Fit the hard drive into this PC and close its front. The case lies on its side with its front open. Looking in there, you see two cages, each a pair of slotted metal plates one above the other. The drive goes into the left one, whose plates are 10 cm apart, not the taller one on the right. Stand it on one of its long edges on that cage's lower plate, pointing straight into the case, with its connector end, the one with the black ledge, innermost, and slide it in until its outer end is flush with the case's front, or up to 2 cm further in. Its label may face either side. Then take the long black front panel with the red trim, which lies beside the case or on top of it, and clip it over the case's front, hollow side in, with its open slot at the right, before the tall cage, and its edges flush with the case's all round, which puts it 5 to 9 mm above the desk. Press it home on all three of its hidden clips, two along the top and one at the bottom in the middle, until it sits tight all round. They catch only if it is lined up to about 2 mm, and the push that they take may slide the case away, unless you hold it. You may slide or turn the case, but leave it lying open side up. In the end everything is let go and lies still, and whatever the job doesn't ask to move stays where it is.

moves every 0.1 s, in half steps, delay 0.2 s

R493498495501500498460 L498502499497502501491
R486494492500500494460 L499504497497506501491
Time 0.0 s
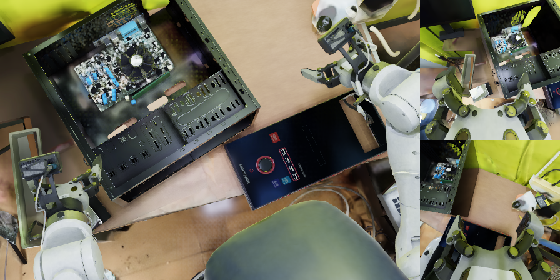C579 R559764351445558560574500567122e607758242 L429759291477558578596501527121e471756174

R467490480500502489460 L495510496493510501494
R453482472502502486460 L492516492490514502500
R439476464502500484470 L490516492490518504500
R435476464502502479484e498498521 L487520490487518505500
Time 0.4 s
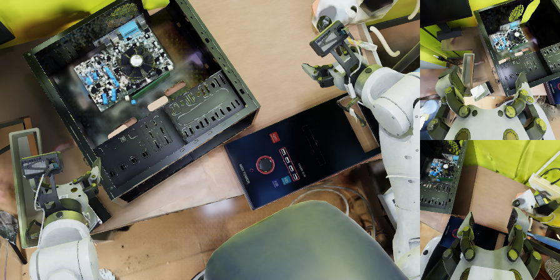C579 R556763348450562561575495566072e606758242 L429760290482561577598503521113e469756174

R438476466502502484495e504496528 L486516492487516505500
R438476466503498482500 L489516491488518504500
R439478464502500479500 L489516491488518504500
R431472463504500480500 L487520490487518505500
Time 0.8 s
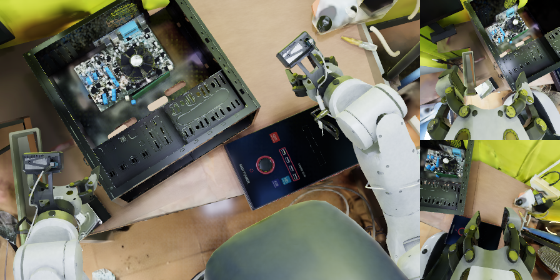C579 R545760341461568563576485564049e604758246 L428764288490567574600507507113e462754174

R450478475503500488500 L492512494491512505500e454484492
R453484472504498491500e628390661 L490514494490514504500e446480490
R462490467506498481500 L493520491485522505500
R470494468508498475500e571286705 L489520491485520505500
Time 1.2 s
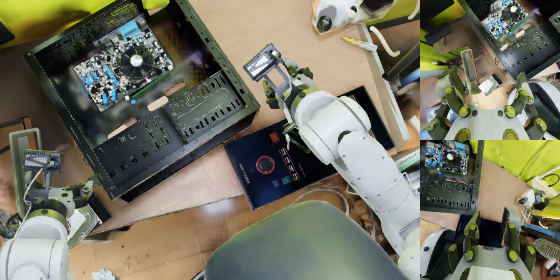C579 R532756334468571563575479562049e605753259 L427768287497572569599510494113e454752173

R481504466511500483500e522342635 L489524489485522505500
R484514461513500490500e495398580 L491532485484526507500e438466494
R482512465509496495500 L490528487487520505500e439464490
R482520460506490507500 L488534482485520505500
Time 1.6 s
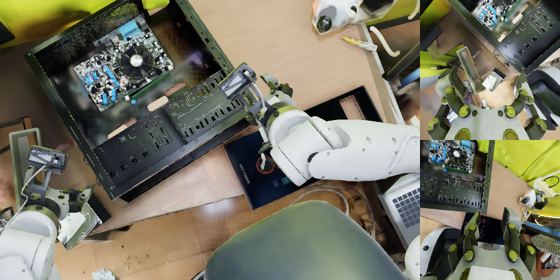C579 R524757325473571565573471562049e618727288 L426773285505579561597511477113e445748174

R483534452509488515500 L489540478485522505500
R494548446504490512500e529550451 L488540478487520505500
R498554443502490516500e537554435 L490544476488520504500e454464490
R498556441502490520500 L489552474486522503500e450458490
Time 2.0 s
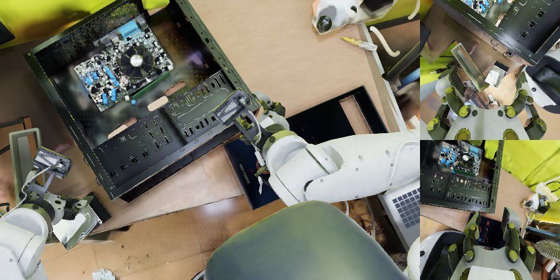C579 R520761317465565568571471564049e619724289 L424780281511585551591512461113e436743173

R504562439501488518500 L484558465482522506500
R503562441503488519500e548530420 L488558467485522505500
R505562441502490520500e545532412 L488560467488522504500e473476502
R508568438501490520500 L486562466486520503500e470470505
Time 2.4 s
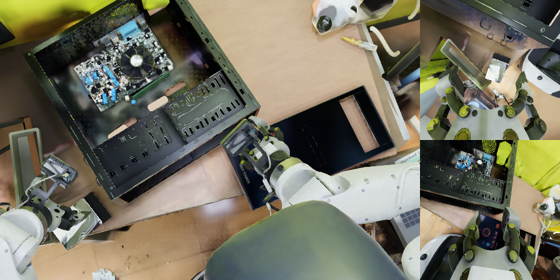C579 R518770307449554567569479569049e627731277 L422791275517590541583509445113e429737172

R507566440501490518500 L484558465485520505500
R504564443503490519500 L489554469487520505500
R502560442503490519500e517520427 L490552472488518504500
R503562441503490519500e512522425 L494544478490514502500e475474513
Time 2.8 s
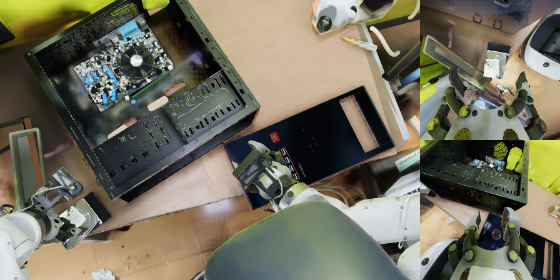C579 R518780296436542564566487574049e634736263 L420803268519594529573506432113e425733173

R504562443502490520500 L489534480492512503500e471466514
R502562442503490519500 L487530479492512503500
R502556449504490517500 L492524484492510503500
R498550454502492516500 L495514491495506502500
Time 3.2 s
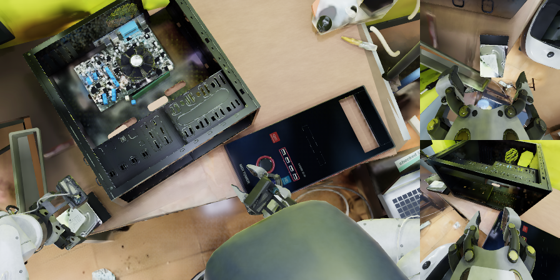C579 R517791285425528560561494579049e636739251 L419811264521595522566503425113e421730176

R500542463503494514500 L495508496e484478508
R499530471502494510500 L495506496e482476508
R498524478501496507500 L496504494
R497518481501496507500
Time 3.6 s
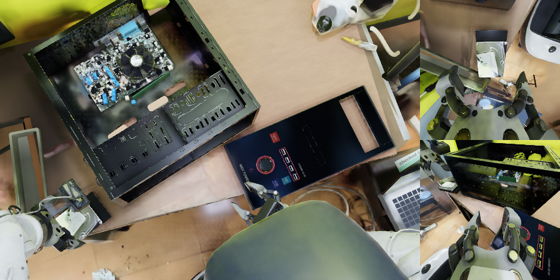C579 R517799277419517556556498583049e633743245 L419814262521596518563501422113e419727178

R499518482500496504500
R499514487500498504500e492508482 Le484476508
R499512487500498504500e492508482 Le480470511
R500510489 L494498498
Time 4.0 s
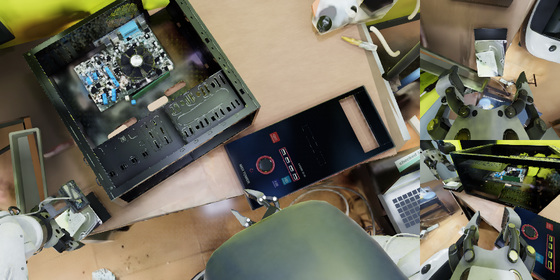C579 R517803273416512553554500584049e631745243 L419815262521596518563501422113e418725178

R499510491500498504500
R498508490502498505500
R500510494 Le485476509
R500504496 Le485476509
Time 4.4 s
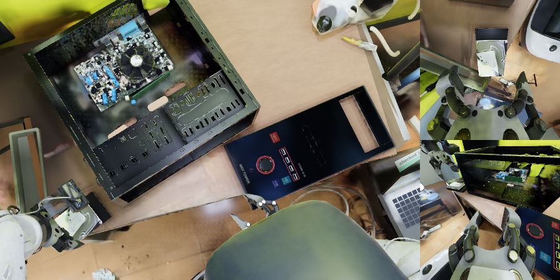C579 R517805271415510552553501585049e630746241 L418814262520596518563501422113e416722179

L494500498
hold
hold
hold
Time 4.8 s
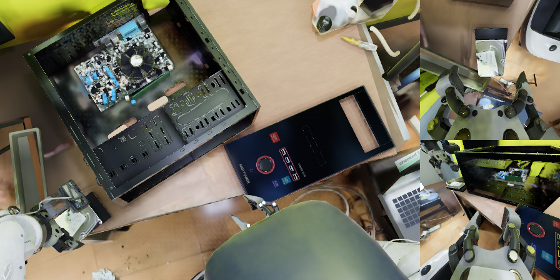C579 R517806271415509552553501585049e629747240 L418815262520596518563501422113e414720180

hold
hold
hold
hold
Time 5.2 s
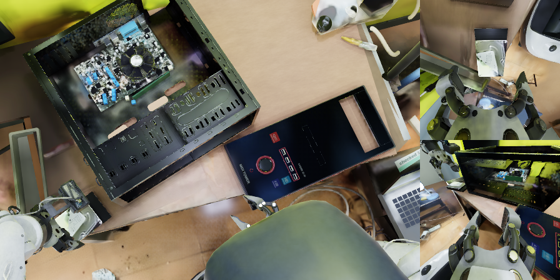C579 R517806271415509552553501585049e629747240 L418815262520596518563501422113e414720180

L502506501
L504512502
L507528505
L510540506
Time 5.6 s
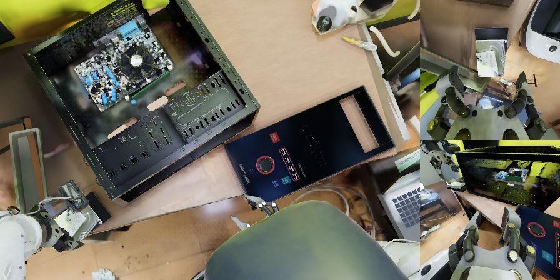C579 R517806271415509552552501585049e629747240 L418815262520596518563501422113e414720181

L513546505e506510528
L514544503497502501500e503504529
L509534504
L507520505
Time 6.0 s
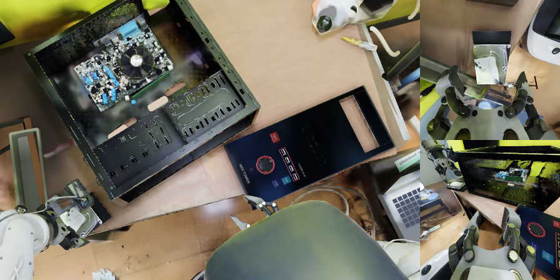C579 R517806271415509552552501585049e629747240 L420823263520596518563501423113e416722184

L505516504
L505518504
L507518505
L506516502e498494514
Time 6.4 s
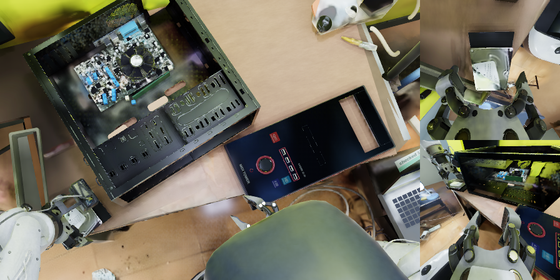C579 R517806270415509552552501585049e629747240 L421827264520597517563501422113e417723187

L506514502e496492516
L502508501
L501508503
L505510504
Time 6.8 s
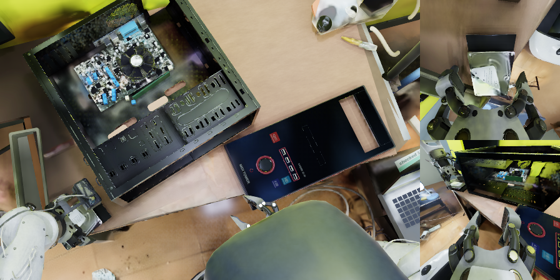C579 R517806270415509552552501585049e629747240 L421830264520597517563501422113e417724190

L504508502500500500460
L504504502500500500460
L503502499500500500460
L503502499500500500460
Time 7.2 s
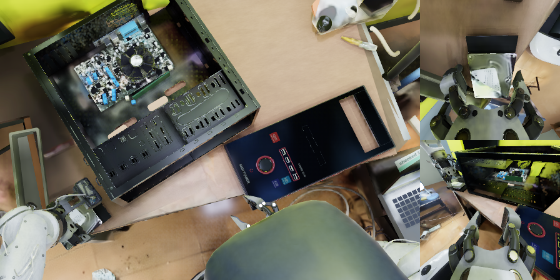C579 R517806270415509552552501585049e629747240 L421832265520596517563501422096e417724191

L503502499500502500460
L503502499500502500460
hold
hold
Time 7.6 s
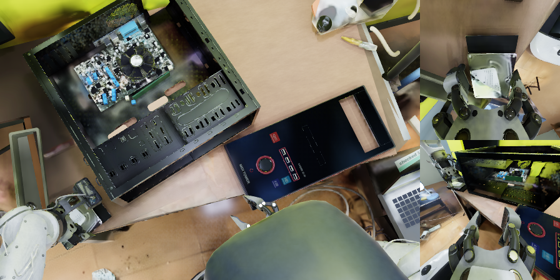C579 R517806270415509552552501585049e629747240 L421832265520596517563501422091e417724191

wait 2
L501498498
L499494497
L499484493499498497490
L498476490499496497490
L501470487498490495490
L507466483495486491490
